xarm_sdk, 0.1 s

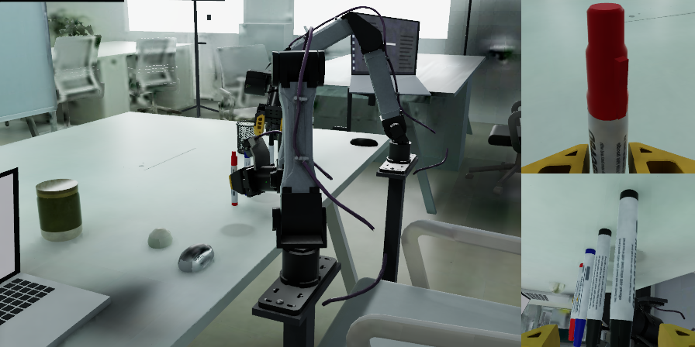R 314 -176 115, -15 69 -70, -95 -31 -11, 45. L 290 78 69, 95 -25 -19, -26 -97 -2, 15. Camera -296 1189 468, 41 -87 -29, -91 -42 0
right.set_servo_cartesian([313.9, -176.3, 115.2, -171.5, 44.6, -66.1])
right.set_gripper_position(410)
left.set_servo_cartesian([289.6, 78.5, 68.8, -174.6, -78.9, -20.2])
left.set_gripper_position(136)

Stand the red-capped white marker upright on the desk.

right.set_servo_cartesian([313.9, -176.2, 115.4, -171.3, 44.6, -66.0])
right.set_gripper_position(407)
left.set_servo_cartesian([290.6, 73.6, 72.5, -179.5, -79.7, -15.5])
left.set_gripper_position(0)
